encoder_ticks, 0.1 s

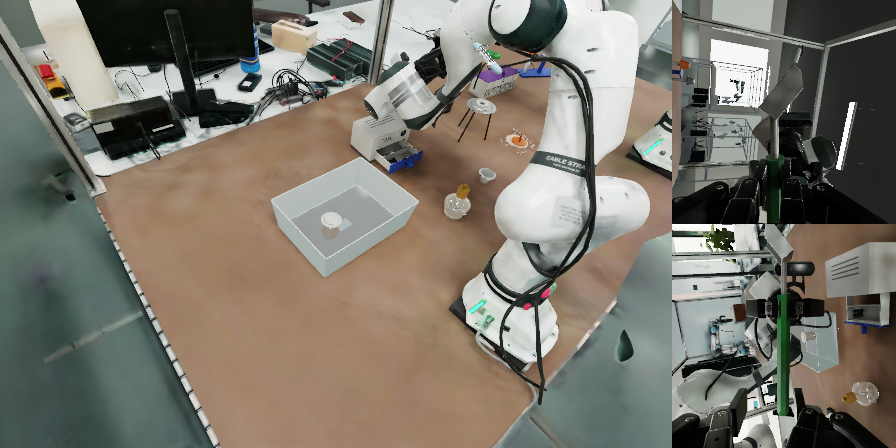R joints 30 15 11 -108 92 134 -20, 479 57 394, 1 95 -32, -11 -32 -94, 45. L joints -31 34 19 -113 -119 73 45, 561 122 349, -1 -94 35, 13 34 93, 16. Camera -57 1133 788, 48 -45 -76, -62 -78 7
2384,2214,2170,824,3093,3576,1824,45,1692,2430,2270,764,698,2883,2563,16

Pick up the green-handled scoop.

2384,2214,2170,824,3093,3576,1824,46,1693,2425,2269,770,700,2876,2557,0
